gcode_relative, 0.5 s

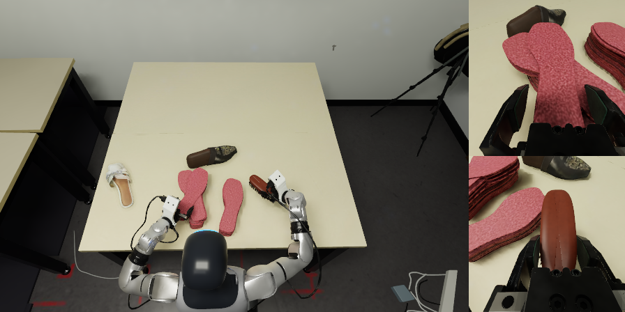R 375 -202 132, 59 57 -57, 69 -73 -1, 43. L 329 128 100, 80 -42 -43, -48 -88 -3, 71. Camera -108 -47 1121, 55 -3 -84, -3 -100 2

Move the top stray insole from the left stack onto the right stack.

T1 G91 G1 X0.0 Y0.0 Z0.0 A0.0 B0.0 C0.0 S24.6
T2 G91 G1 X0.3 Y-0.1 Z-13.6 A0.2 B0.0 C-0.1 S71.6
